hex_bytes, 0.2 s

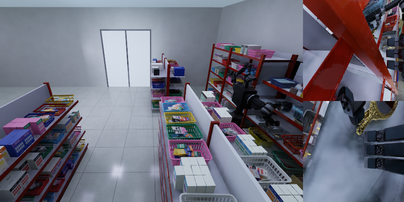R 1947 1087 1954, 1 100 0, -93 0 36, 29, tips -111 -66 130, -100 -101 128, -76 -119 129, -53 -138 121. L 1762 839 2493, 94 34 -8, -19 30 -94, 114, tips -112 41 144, -161 175 130, -136 196 130, -109 215 122. Camera 1437, 0 43 90, 100 0 0

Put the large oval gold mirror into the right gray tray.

7FB8037FA80D7FA7F7C12800800800800800800800800800800800800800800800800800800000800800800800800800800800800800800800
